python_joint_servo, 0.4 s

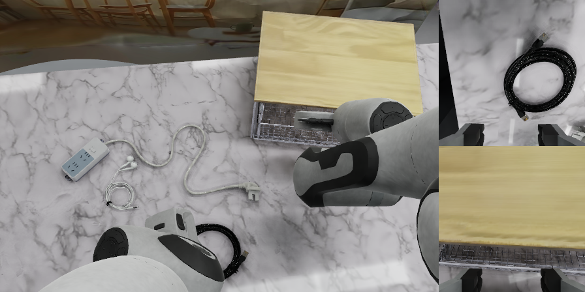R joints -5 14 2 -150 3 194 49, 523 -250 161, 51 -2 -86, -14 -99 -6, 50. L joints -19 -7 -19 -169 -97 160 3, 256 54 119, 7 -43 -90, 99 14 1, 44. Camera 87 40 960, 45 -4 -89, -9 -100 0
right.servo_j([-0.088, 0.238, 0.042, -2.617, 0.044, 3.384, 0.848])
right.gripper.move(0.050)
left.servo_j([-0.330, -0.124, -0.332, -2.954, -1.686, 2.798, 0.050])
left.gripper.move(0.044)

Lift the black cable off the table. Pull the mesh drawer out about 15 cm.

right.servo_j([-0.088, 0.308, 0.045, -2.587, 0.053, 3.454, 0.860])
left.servo_j([-0.340, 0.024, -0.350, -2.870, -2.006, 2.848, 0.274])
